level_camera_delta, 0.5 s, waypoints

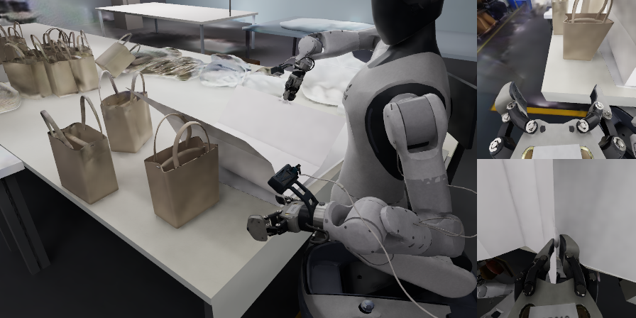R 222 534 1457, -40 91 -13, 60 36 72, 8. L 53 502 608, -80 29 53, 55 1 83, 126. Camera 769, 0 51 86, 100 0 0

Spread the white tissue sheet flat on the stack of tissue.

R572527582501501499492
